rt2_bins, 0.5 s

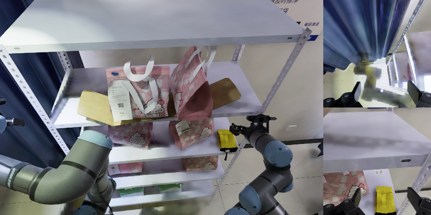R 374 -383 304, 83 2 -55, 2 -100 -1, 88. L 369 708 296, 48 0 -88, 1 -100 1, 88. Camera -213 -3 1062, 67 0 -74, 1 -100 0

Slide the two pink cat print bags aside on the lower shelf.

0 126 136 120 130 132 132 0 114 112 119 126 126 128 0
